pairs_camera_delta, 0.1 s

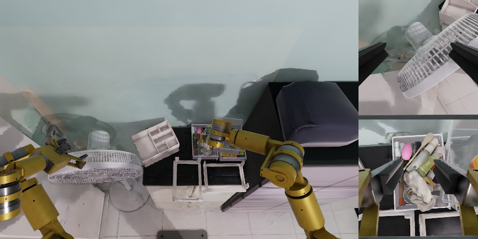R 148 89 1239, 1 -1 100, 100 5 -1, 49. L -418 118 888, -1 -4 100, 80 60 4, 91. Camera 1273, 1 -50 -87

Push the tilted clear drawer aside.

R: position x=+2 y=+0 z=+3 rotation rx=-0.1 ry=+0.3 rz=+0.4 grip=+1 | L: position x=+0 y=+0 z=+0
